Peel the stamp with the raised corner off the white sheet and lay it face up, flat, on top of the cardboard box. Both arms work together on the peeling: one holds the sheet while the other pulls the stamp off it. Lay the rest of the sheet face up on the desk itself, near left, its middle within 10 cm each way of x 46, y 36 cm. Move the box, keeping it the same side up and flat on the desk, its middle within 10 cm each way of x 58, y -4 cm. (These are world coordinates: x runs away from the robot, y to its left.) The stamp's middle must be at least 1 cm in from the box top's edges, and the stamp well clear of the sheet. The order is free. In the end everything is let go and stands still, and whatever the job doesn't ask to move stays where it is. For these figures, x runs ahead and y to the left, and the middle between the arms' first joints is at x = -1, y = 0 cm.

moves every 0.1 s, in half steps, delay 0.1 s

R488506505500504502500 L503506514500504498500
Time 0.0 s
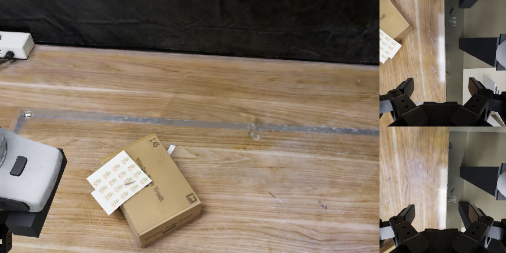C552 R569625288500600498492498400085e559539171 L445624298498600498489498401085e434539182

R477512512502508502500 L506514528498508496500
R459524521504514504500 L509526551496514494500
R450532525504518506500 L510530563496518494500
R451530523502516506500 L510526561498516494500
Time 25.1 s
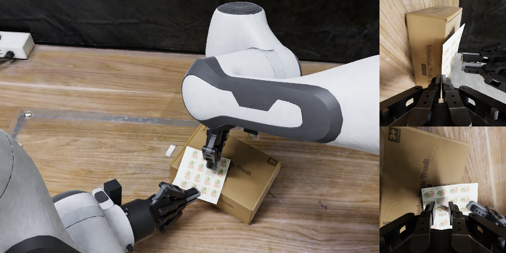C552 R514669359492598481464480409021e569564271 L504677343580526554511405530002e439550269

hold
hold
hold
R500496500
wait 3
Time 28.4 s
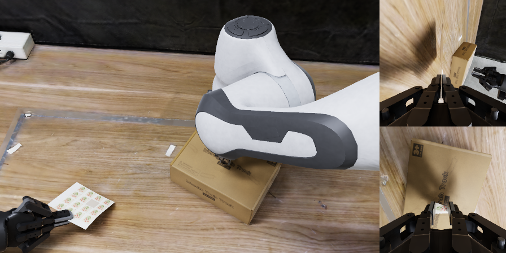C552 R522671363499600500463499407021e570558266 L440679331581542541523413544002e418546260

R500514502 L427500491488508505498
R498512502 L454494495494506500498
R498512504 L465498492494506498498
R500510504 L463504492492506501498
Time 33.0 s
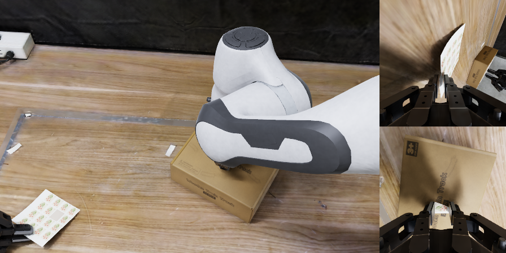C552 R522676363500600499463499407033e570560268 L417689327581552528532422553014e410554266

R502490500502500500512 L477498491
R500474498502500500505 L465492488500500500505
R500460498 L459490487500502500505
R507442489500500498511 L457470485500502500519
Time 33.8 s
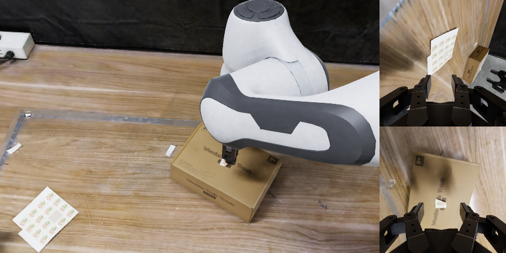C552 R526660361500600500463500407059e570552261 L403677323581552528532421553037e408550259

R515460479 L485460491
R501484490 L496492496
R502494494
R502496496
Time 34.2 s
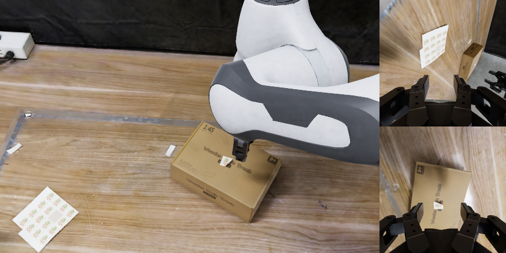C552 R529654358500600500463500407060e571548255 L401669322581551528532421553040e410546254

R500496496
R498494498
R498494498
R500496498
hold
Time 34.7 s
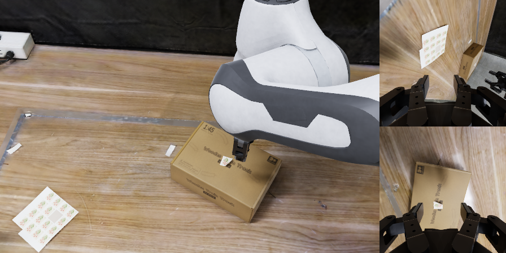C552 R529653358500600500463500407060e571547255 L401669322581551528532421553040e410546254

hold
hold
hold
hold
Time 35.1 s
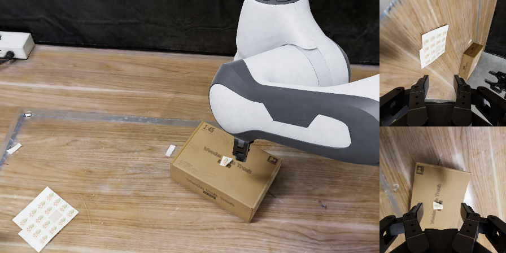C552 R529653358500600499463500407060e571547255 L401669322581551528532421553040e410546254

hold
hold
hold
hold
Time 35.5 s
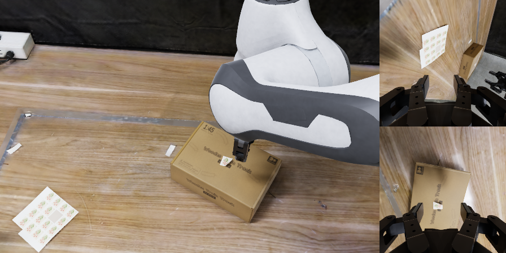C552 R529653358500600499463499407060e571547255 L401669322581551528532421553040e410546254

hold
hold
hold
hold
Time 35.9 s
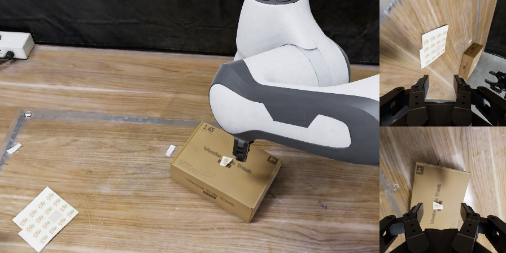C552 R529653358500600499463500407060e571547255 L401669322581551528532421553040e410546254

done
